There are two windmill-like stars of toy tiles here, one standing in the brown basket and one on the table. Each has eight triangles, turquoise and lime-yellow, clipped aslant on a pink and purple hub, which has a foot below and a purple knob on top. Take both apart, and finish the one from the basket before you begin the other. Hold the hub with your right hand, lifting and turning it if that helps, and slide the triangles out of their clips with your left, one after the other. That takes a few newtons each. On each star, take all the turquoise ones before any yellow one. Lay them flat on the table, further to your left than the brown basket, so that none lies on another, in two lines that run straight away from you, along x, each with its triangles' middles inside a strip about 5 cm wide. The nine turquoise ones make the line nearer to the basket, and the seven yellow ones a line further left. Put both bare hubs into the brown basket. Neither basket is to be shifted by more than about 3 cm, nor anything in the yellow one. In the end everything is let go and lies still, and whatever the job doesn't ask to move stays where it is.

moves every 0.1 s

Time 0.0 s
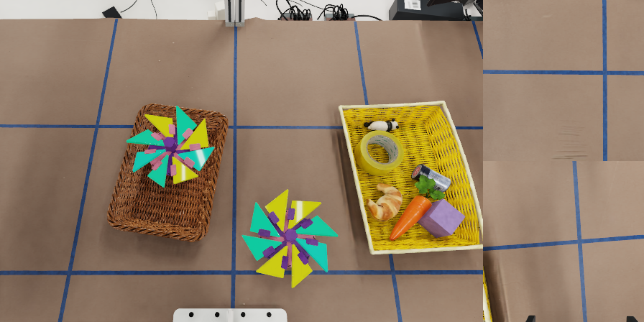C569 R690646340499600499600501492087 L276647324493600507600507501087

R492501499500500500467 L508500501501505501460
R484501499500499500467 L516500502502509501460
R460502497500498500467 L536501503505521503460
R440503496500496500490 L552501505507531504490
R414505494500495500480 L576502507510544506460
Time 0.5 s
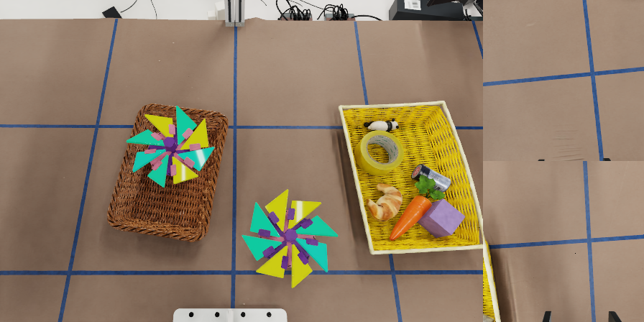C569 R682646340499600498600501493057 L283648325493599512599509487052

R394506493500494500500 L594502509512554508473
R382507492501493500500 L605502509514560508482
R376507491501493500500 L610502509516562508483
R374507491501492500500 L615501509518564508500
R373507491501492500500 L618501510519565507500
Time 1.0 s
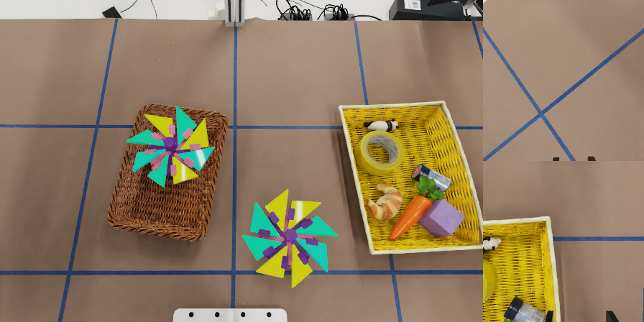C569 R648648338499600499600501500054 L313649328497595530573522435029

R374507491500492500500 L621501510521565506500
R374507490500492500500 L623501510522565506500
R374507490500493500500 L622501509523563504500
R374507490500493500500 L619501508524561503500
R374507490501493500500 L620500508526559502500
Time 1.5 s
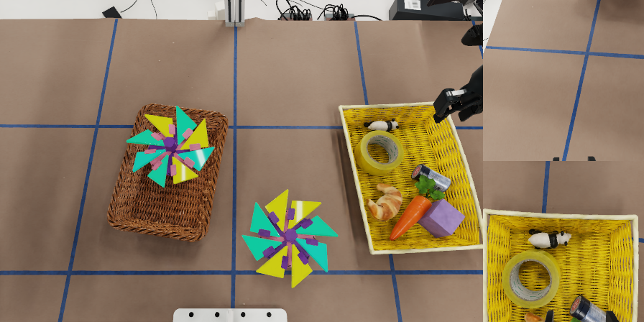C569 R610651335500600499600500508054 L349649332518587546517543412029

R374506490501493500500 L621501508527559500500
R371506490501492500500 L619501508529556499500
R368507490500492500500 L618501508529554497500
R368507490500492500500 L619501508531552495500
R370508490500492500500 L620501507532551493500
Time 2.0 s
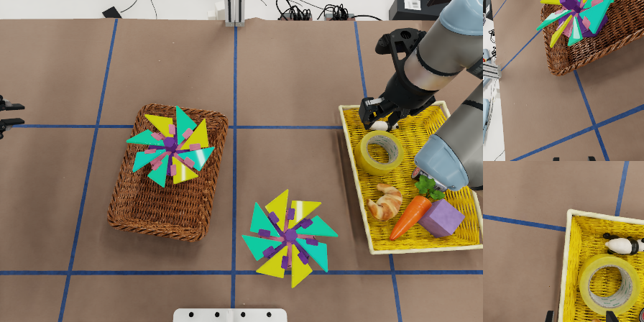C569 R572653332500600499599500516054 L385650335548572550470567432029

R372507489500493500500 L612500506531546492500
R373507489500493500500 L604500505529542491500
R374507489500493500500 L584500504524533492500
R374507490500493500500 L566500503519526493500
R374507490501493500500 L544500501513517496500
